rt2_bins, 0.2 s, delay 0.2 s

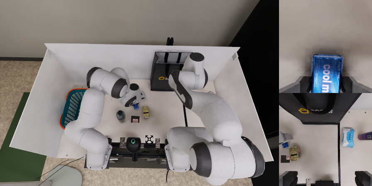R 335 -282 421, 3 -2 -100, 0 -100 2, 78. L 379 33 21, -2 -2 -100, 36 -93 1, 40. Camera -192 -5 1287, 47 0 -88, 2 -100 1

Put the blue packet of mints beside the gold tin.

0 128 128 128 128 128 128 0 128 128 128 128 128 128 137
